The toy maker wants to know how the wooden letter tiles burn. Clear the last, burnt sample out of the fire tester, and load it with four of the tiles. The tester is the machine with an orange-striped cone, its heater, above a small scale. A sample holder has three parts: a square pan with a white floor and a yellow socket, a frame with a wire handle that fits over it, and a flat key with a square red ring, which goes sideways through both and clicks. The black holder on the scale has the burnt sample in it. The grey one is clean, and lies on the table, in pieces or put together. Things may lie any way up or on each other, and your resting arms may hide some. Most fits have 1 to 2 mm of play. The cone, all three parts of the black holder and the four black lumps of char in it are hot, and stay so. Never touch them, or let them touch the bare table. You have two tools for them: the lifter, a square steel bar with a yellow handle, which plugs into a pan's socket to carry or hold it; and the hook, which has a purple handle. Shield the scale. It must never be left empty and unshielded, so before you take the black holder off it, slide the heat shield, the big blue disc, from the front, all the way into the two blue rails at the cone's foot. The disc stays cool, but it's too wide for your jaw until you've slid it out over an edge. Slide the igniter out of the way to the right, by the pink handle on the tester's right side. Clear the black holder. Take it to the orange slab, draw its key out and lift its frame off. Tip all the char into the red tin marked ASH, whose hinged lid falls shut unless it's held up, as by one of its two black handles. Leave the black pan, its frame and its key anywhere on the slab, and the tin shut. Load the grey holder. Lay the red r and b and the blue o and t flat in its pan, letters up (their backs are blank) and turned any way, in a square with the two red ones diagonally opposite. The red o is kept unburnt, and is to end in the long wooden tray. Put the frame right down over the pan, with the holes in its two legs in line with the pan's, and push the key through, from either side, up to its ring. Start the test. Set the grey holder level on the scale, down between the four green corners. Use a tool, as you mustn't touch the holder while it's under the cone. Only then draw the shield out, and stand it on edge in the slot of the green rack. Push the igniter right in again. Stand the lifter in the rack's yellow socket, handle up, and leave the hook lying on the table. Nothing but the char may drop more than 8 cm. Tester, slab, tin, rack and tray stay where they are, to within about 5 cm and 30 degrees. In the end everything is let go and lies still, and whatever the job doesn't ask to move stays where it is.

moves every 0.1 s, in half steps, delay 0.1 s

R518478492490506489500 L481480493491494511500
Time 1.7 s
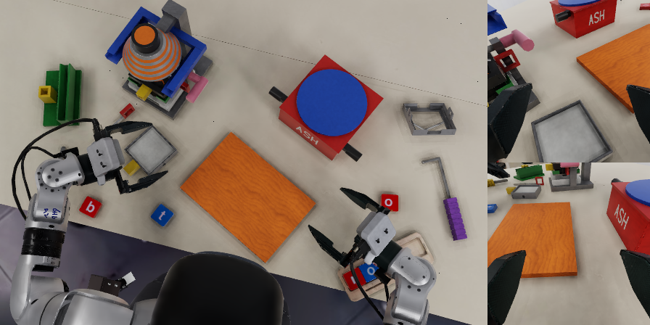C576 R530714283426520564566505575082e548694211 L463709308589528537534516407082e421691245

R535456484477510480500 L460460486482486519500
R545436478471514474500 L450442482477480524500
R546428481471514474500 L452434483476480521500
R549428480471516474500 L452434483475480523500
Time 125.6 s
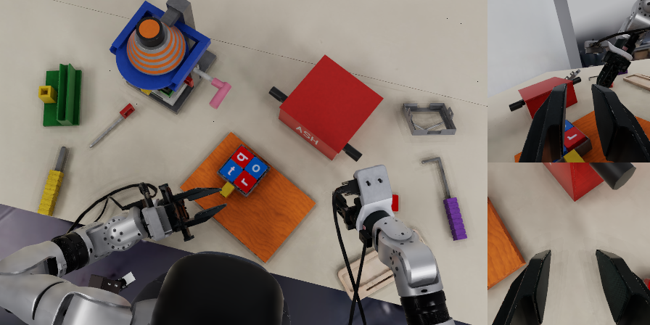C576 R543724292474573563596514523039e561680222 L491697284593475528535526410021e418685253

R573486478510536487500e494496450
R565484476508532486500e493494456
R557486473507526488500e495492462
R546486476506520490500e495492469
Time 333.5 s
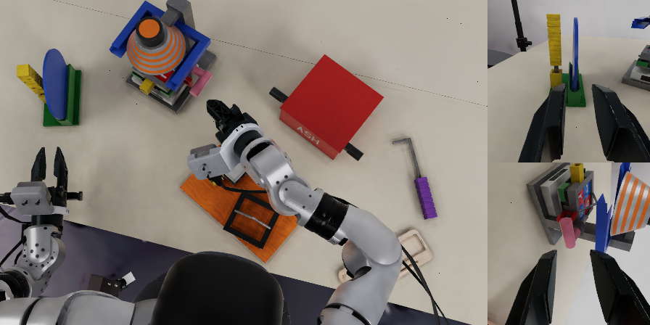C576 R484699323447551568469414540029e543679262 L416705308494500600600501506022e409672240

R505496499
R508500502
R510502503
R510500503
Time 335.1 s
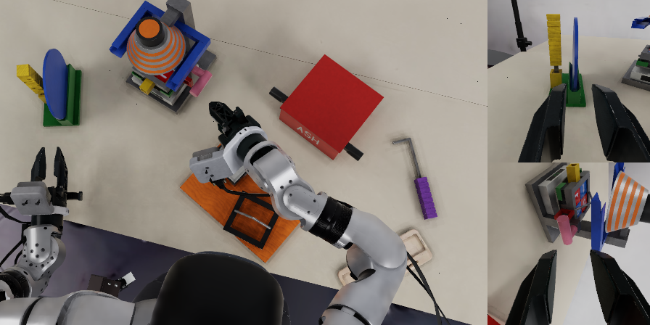C576 R485698322447550568470414540029e544679261 L416705308494500600600501506022e409672240

hold
hold
hold
hold
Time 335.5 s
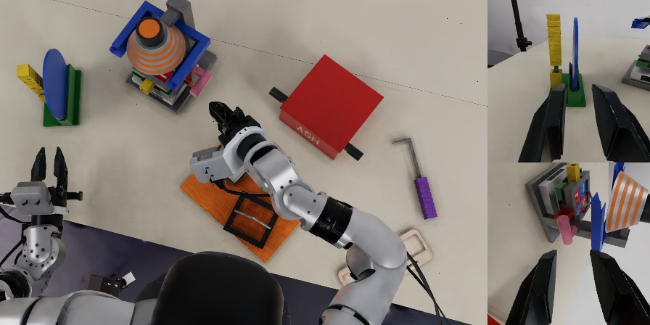C576 R485698322447550568470414540029e544679261 L416705308494500600600501506022e409672240

done
